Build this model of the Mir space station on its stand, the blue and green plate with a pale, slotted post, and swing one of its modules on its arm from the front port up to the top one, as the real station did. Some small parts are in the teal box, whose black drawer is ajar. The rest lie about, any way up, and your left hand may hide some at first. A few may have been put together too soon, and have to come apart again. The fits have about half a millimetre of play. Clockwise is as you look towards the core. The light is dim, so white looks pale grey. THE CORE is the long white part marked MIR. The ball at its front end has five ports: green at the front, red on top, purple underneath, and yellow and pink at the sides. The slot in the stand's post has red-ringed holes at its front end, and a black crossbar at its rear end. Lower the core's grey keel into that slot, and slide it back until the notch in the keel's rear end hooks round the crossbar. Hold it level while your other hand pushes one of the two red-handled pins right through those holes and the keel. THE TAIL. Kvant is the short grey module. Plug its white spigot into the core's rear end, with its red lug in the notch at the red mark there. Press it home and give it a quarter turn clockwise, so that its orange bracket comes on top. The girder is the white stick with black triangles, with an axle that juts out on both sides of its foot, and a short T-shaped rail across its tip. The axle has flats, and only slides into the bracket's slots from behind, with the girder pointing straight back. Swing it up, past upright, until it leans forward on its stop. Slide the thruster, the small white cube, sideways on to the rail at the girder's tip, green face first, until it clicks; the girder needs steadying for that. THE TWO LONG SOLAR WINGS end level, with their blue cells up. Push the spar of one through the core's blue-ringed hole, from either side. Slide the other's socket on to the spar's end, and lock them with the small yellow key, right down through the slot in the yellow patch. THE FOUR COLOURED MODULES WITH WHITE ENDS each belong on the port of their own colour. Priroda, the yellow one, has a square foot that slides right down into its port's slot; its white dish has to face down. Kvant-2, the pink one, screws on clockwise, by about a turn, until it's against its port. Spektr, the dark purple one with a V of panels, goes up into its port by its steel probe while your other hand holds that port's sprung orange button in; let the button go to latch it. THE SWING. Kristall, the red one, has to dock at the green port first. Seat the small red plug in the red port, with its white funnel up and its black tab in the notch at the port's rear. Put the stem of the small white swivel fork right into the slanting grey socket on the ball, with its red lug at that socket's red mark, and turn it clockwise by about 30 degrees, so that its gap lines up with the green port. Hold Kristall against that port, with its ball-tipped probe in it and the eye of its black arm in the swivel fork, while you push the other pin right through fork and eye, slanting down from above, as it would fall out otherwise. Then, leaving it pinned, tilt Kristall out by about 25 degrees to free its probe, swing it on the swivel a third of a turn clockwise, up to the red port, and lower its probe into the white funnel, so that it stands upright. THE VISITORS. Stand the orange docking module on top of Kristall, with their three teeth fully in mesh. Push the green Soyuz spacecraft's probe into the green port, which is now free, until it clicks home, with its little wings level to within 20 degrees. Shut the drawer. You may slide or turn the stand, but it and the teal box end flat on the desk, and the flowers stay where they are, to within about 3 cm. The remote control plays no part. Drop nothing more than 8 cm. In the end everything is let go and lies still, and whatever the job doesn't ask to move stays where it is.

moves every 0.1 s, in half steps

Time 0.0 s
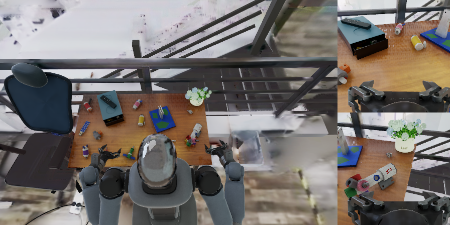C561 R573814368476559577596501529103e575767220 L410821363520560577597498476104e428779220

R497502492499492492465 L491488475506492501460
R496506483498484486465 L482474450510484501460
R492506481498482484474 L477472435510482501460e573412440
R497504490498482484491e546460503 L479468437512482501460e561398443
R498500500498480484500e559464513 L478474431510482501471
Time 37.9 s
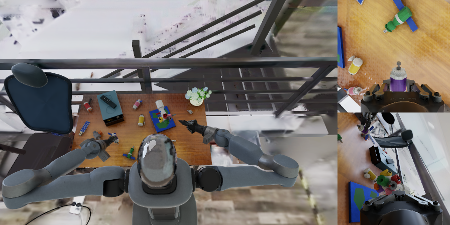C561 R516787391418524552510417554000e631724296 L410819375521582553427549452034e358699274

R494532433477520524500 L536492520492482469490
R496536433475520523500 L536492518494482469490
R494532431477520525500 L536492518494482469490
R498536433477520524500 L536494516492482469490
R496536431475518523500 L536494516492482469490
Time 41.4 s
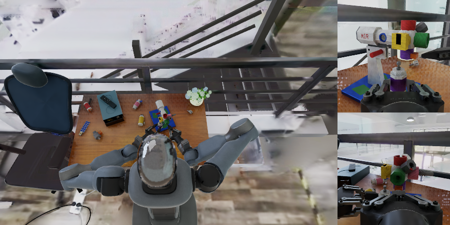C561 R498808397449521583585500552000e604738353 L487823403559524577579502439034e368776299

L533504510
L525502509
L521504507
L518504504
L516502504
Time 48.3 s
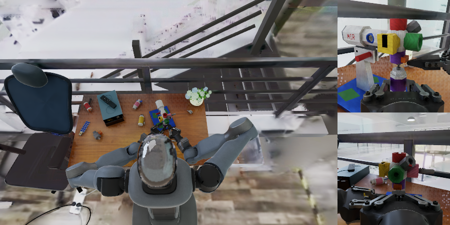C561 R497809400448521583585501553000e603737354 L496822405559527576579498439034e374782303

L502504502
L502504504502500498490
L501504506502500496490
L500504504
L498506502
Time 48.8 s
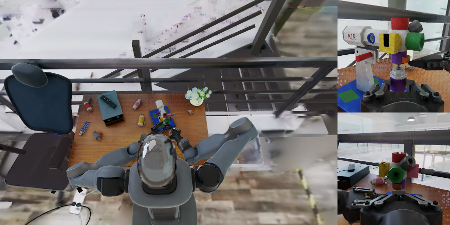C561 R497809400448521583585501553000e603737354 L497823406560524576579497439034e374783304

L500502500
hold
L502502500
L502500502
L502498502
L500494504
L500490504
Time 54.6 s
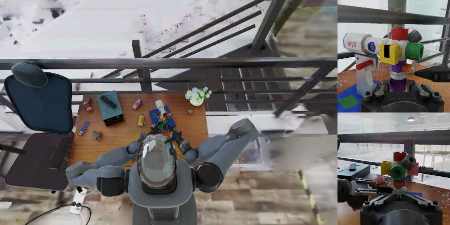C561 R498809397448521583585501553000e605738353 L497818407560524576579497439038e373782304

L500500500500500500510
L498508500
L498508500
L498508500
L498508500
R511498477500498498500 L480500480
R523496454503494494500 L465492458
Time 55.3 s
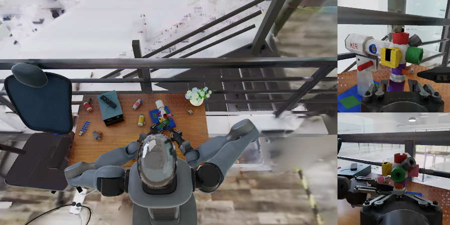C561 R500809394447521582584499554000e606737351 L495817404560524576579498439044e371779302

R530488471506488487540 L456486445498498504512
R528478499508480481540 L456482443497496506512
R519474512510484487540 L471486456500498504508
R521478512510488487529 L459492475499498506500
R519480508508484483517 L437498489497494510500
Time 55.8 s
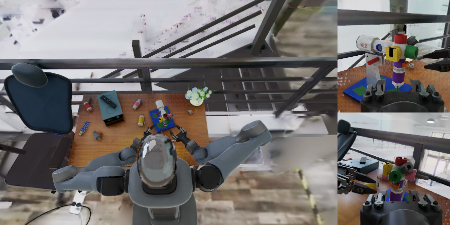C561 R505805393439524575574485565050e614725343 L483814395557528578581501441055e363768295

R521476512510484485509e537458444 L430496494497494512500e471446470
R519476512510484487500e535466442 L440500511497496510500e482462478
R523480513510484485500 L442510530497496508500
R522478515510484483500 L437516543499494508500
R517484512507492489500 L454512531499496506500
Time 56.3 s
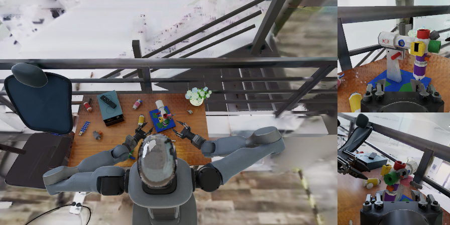C561 R509801394432528567561472574056e621716331 L470815399552533579583505444055e359759292

R517482512507492491500 L456510531499496508500
R517484508508486487500 L447510536497496508500
R522478515510484483500 L432512544499494510500
R517484512507490489500 L452510531499496508500
R517484512507490491500 L456512529497496506500
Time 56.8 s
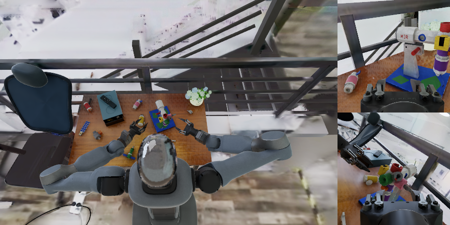C561 R513797396428531562550462578056e624710322 L458817408547536580584510446055e357755293

R517484508508486487500 L445512536497496508500
R522478517510486483500 L430514546499494510500
R515484512507490489500e510496469 L452508531499496506500e500500496
R517484512507490491500e510500469 L454510531499496508500
R521482510508486487500 L448514534497496508500
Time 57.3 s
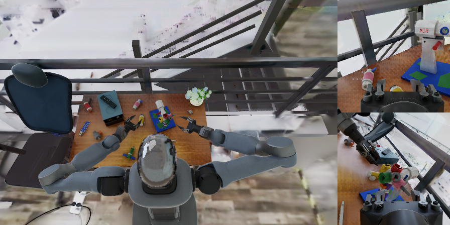C561 R516793397424537553534452581056e627707314 L446819417542540581585514449055e357754293

R524478517510484483500 L435516543497494508500
R516484514507490489500 L452510531499494506500
R517484512507490491500 L456512533499494508500
R517484508508486487500 L451516543497496510500
R522478515510484483500 L441516554499494510500
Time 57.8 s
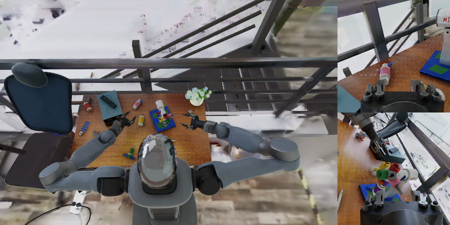C561 R520789398422543546517444581056e627704310 L434822427536544582585519452055e358756295

R515486510507490489500 L460510536499496506500
R517486512507490489500 L490522537497496506500
R519486508508486487500 L504532553499494508500
R522478515510484483500e495482495 L509538563499494508500
R517486510507490489500 L499528540497496506500e525546523
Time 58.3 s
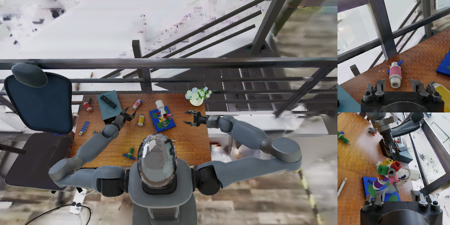C561 R524786400423549540501438579056e626699309 L433828439531547583586524455055e363766302

R516480514507488489500 L504526539e528544521
R521480510508482483500 L510534550
R522478517510484483500 L513536548
R526476515512482481500 L499520524
R530472516513476477500 L493510505
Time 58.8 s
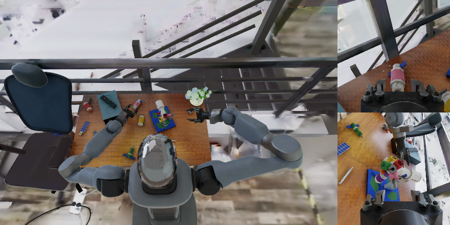C561 R529781401425558531479434573056e623693310 L435832448530547583586525455055e369774308

R526468521515474476500e489480511 L496506498
R522474523515474476500e490486515 L496506498
R496488518513474475500 L498506498
R478498518513474475500 L498506498
R462504514513472475500e466472552 L498506498
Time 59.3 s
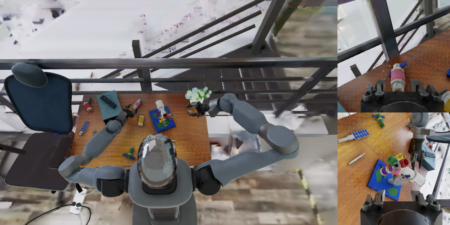C561 R529778405433571521449435556056e617685317 L435832448530547583586525455055e369774308

R460506515513474475500e466478552 L498506498
R456506513513474475500 L498506498
R458506511513474475500 L498504498
R458506513513474475500
R458504515513472475500
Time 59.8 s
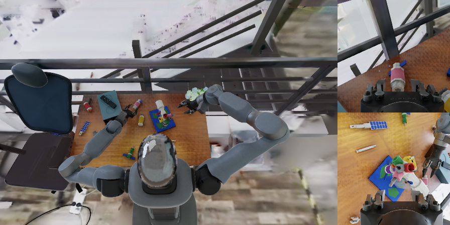C561 R520779407445582516426443536056e607678329 L435833448530547583586525455055e369774308

R456504515513472477500e454484549
R456506515513474477500e454488545
R456506513513474475500
R456504513513472475500
R458506515513472475500
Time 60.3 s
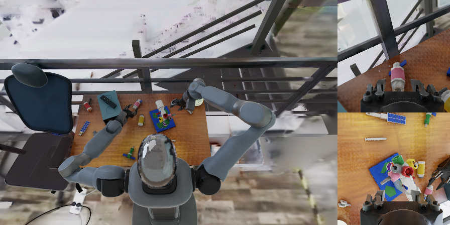C561 R508781411462591514408461507056e591672341 L435833448530547583586525455055e369774308

R458506513513474475500
R456506513513474475500
R456506513511472475500e440494535
R458506513511472475500e438498535
R456504515513474477500
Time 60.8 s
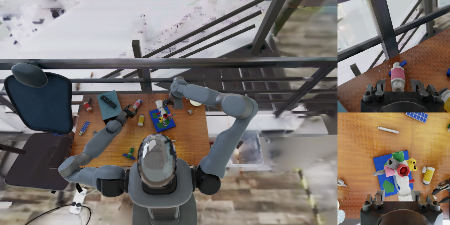C561 R498783414480596518403483481056e575669350 L435833448530547583586525455055e369774308

R454504515513474477500
R456506513511474477500
R473504509508484485500
R487512509505492495500e497522522
R495520509e511532525
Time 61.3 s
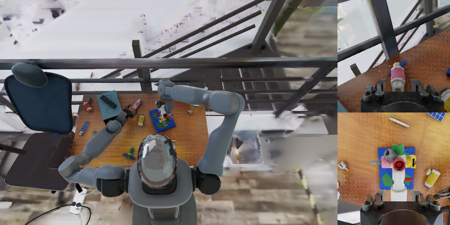C561 R492784416490597523406498466056e563668354 L435833447530547583586525455055e369774308

R489524505500498500500
R491518505
R493514505500498498500
R494512503e504522517
R494512503500498498500e508526517
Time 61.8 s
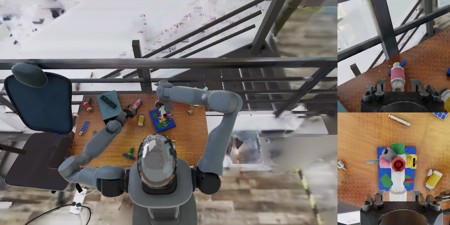C561 R491789417491597523406499465056e564673358 L435833447530547583586525455055e369774308

R494512503
R494510503500498498500
R496508504
R498506502e505512507
R498502504e509512505
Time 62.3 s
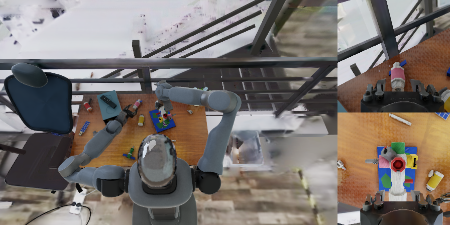C561 R490791418492597523407501464056e564676360 L435833447530547583586525455055e369774308

hold
hold
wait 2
R498516504504498502500
R497528506
R498534498502500502500
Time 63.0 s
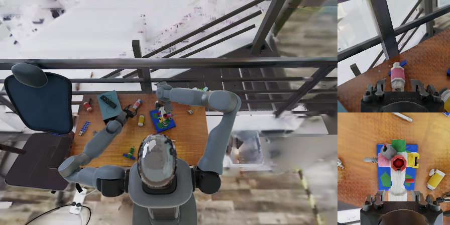C561 R489794420491596525407500463056e565679362 L435833447530547583586525455055e369774308

R498528500
R496518496502500502500e511520509
R496514498e511520509
R498514500
R498514500
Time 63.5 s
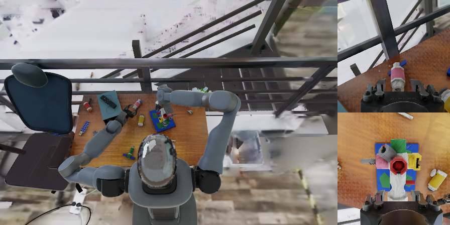C561 R489799420490596526407500464056e566683364 L435833447530547583586525455055e369774308

R498512504
R498512504
R498514504
R498510502
R498504500500500500460e505512505
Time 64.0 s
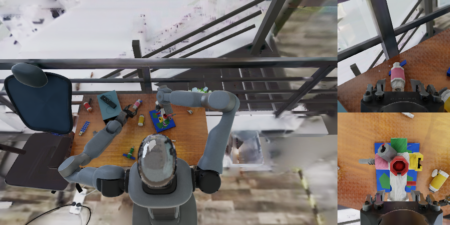C561 R489801420490596527407500464051e566684365 L435833447530547583586525455055e369774308

R498500500500500500460e508510503
R498500498500500500460
R498500500500500500467
R500500500500500500467
R500500500500500500467
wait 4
R500496500
R500490500500504500490
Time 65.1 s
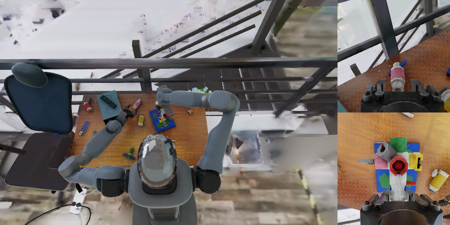C561 R489801420490596526407500464034e566686365 L435833447530547583586525455055e369774308

R500490500500516500490
R500492502500526500490
R499492506502528500490e495506505
R499492508502528502490e499514508
R499492510502530502490
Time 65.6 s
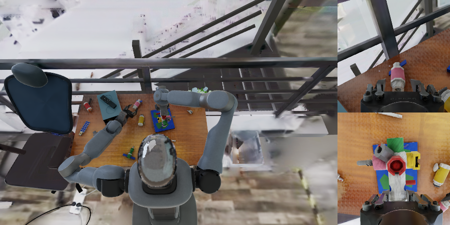C561 R489801419496596527401500486035e564687366 L435833447530547583586525455055e369774308

R501492512502530500490
R501492512502530500490
R501492512502530500490e497520510
R501492512504530500490e501524512
R501494512504532502490
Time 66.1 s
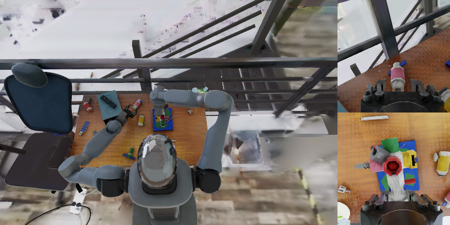C561 R489801420504596527401500512036e562690369 L435833447530547583586525455055e369774308

R503494512502532502490
R503492512502530500490
R503492512502530500490
R503492512502530500490e493522511
R503492512502532500490e495524511
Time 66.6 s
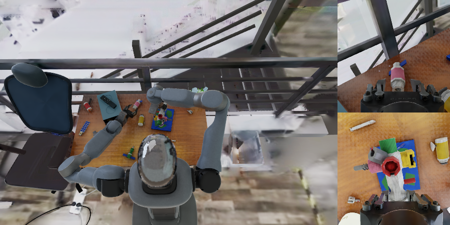C561 R489801420511596525407501537037e558692370 L435833447530547583586525455055e369774308

R503494512502532500490
R503494512502530500490
R503494512502530500490
R503494512502532500490
R503494512502532500490
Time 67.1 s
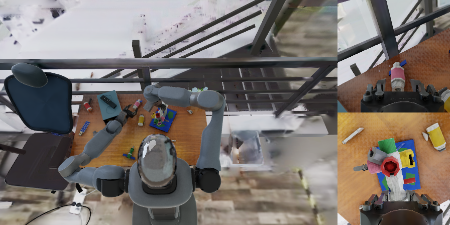C561 R489801421517596521420501561037e555695372 L435833447530547583586525455055e369774308

R503496512502528500490
R505498511502526500490
R505500509502516500490
R503502506502506500490
R503502506
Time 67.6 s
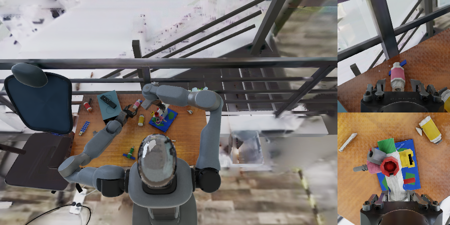C561 R489801422519596519429500570037e552696373 L435833447530547583586525455055e369774308

R503502506
R503502506
R503502506
R503502506
R503502506
R503502506
R503502506
R503498506
R503492506
R503488506
R503484506500504500490
R503486506500510500490
R503488506502514500490
R499492508504508500490e491486495
R499496510e491486495
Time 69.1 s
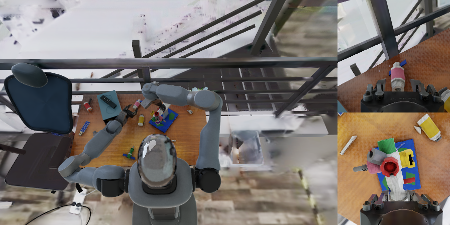C561 R490801422521596517433501574037e551695372 L435833447530547583586525455055e369774308

R499500510
R499504510
R499504510
R499502510
R499502510
R499502510
R499502510
R499502510
R499502510
R499502510
R499496506
R500490504500500500490
R500488504500506500490
R500486504500510500490
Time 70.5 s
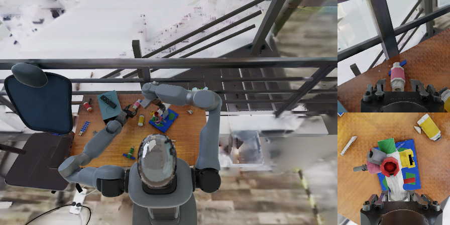C561 R490800421521596516434502575037e550694372 L435833447530547583586525455055e369774308

R500488504502516500490
R499488508502520500490
R499490510502518502490
R499492512502518502490e484486496
R501496512502512500490e485484494
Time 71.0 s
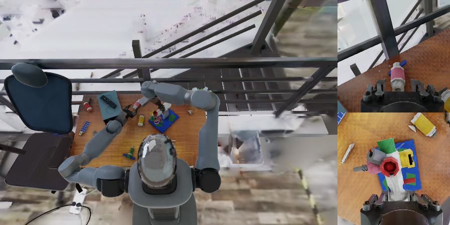C561 R490800421523597513445502583037e548694372 L435833447530547583586525455055e369774308

R503500510
R503500510
R503500510
R503500510
R503500510
R503500510
R503500510
R503500510
R503500510
R503500510504502500522
R503500510504502500522
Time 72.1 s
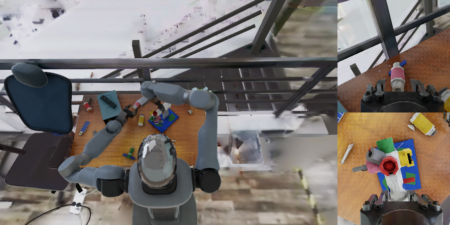C561 R489801422523596513446502584045e546694372 L435833447530547583586525455055e369774308

R503500508502500500519
R503498506502500500507
hold
hold
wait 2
R498490500 L505508513
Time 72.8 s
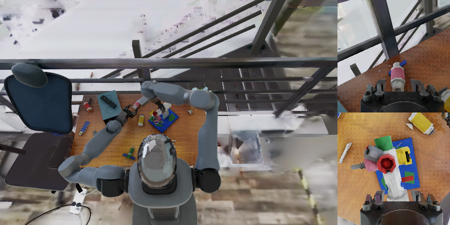C561 R490800423523596514446501584058e547693372 L435833448530547583586525455055e369774308

R496484498 L509514523500498502500
R496482496 L513516524
R496484496 L508512521
R496490496 L502508514
R496490498e489484493 L505506511
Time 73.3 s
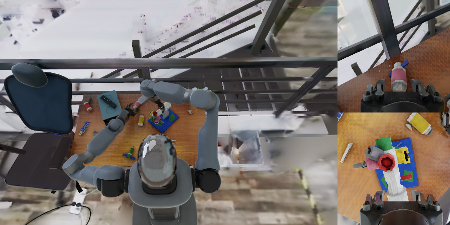C561 R489797422523596514446501584058e546691371 L436836452528548583586525456055e372777312

R496490496e489482493 L509506509
R496486502 L509506511
R496490500 L507506511
R496490498 L507506511
R496488498 L507506511
